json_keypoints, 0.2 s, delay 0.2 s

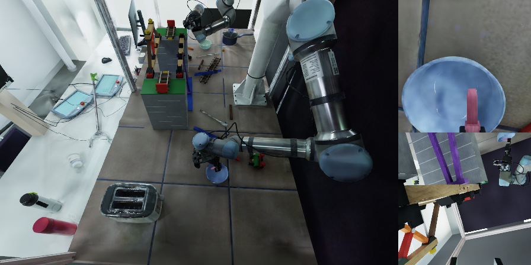R 511 -170 463, 21 98 3, -94 19 28, 44. L 277 707 94, -36 -4 -93, 20 -98 -3, 17. Camera 384 1118 1019, 2 -57 -82, -100 -5 1
{"right": {"points": [486.4, -287.0, 460.3, 541.5, -175.9, 454.3, 481.3, -163.5, 472.4]}, "left": {"points": [320.5, 712.0, 205.9, 280.8, 689.0, 93.5, 273.3, 724.9, 94.8]}}

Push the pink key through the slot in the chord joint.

{"right": {"points": [486.6, -286.9, 460.0, 541.8, -175.8, 454.1, 481.6, -163.4, 472.1]}, "left": {"points": [359.0, 536.7, 284.8, 324.8, 531.5, 169.5, 322.0, 551.5, 171.2]}}
